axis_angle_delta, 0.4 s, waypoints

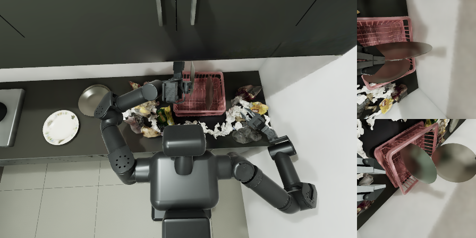R 334 -393 210, 80 49 -34, 59 -66 46, 22. L 448 -55 369, 54 -45 -71, -33 -89 31, 2. Camera -28 18 1238, 30 -1 -95, -3 -100 0

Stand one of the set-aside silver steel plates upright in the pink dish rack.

right position: 0.0 0.0 0.0; gripper: 2.2
left position: 0.2 -8.6 -3.7; rotation: -0.31 0.92 0.23 10.5; gripper: 0.0
